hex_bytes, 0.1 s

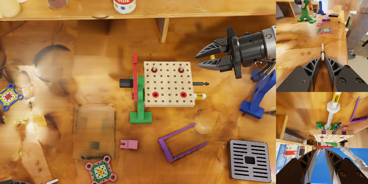R 176 591 372, -89 45 0, 1 2 -100, 21. L -308 768 44, 76 57 31, 37 0 -93, 21. Camera 784, 0 91 42, 100 0 0

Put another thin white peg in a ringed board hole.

800800800800800800C0180380081A800800800C5B
